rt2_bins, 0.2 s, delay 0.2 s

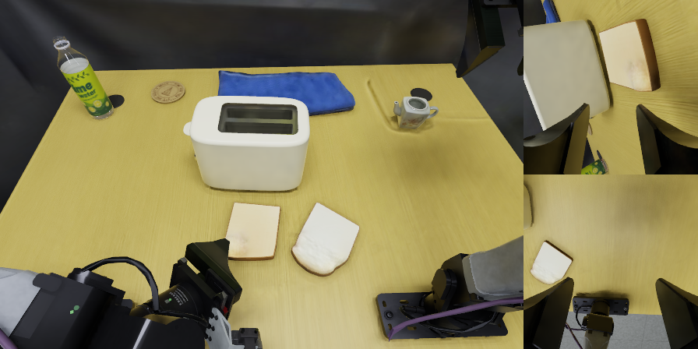R 275 -347 316, 44 3 -90, 4 -100 -2, 87. L 77 54 101, 57 -63 -52, -47 28 -84, 48. Camera -81 -9 557, 58 -1 -82, -2 -100 0

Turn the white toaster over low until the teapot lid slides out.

0 128 128 128 128 128 128 0 147 124 142 120 156 130 107
